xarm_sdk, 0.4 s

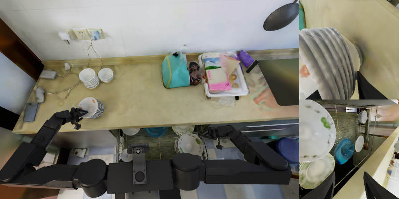R 215 -414 -1, 3 78 -63, 4 63 78, 45. L 403 377 68, 41 -65 -64, -37 52 -77, 30. Camera -11 -49 1021, 46 -2 -89, -7 -100 -1
right.set_servo_cartesian([214.7, -414.1, -0.9, 128.8, -0.7, 177.0])
right.set_gripper_position(379)
left.set_servo_cartesian([402.7, 377.4, 68.5, -129.8, -1.9, -146.7])
left.set_gripper_position(257)

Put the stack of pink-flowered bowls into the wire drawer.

right.set_servo_cartesian([215.5, -413.0, 2.1, 128.6, -0.3, 176.7])
right.set_gripper_position(389)
left.set_servo_cartesian([408.7, 386.5, 99.4, -128.5, 0.0, -145.6])
left.set_gripper_position(0)
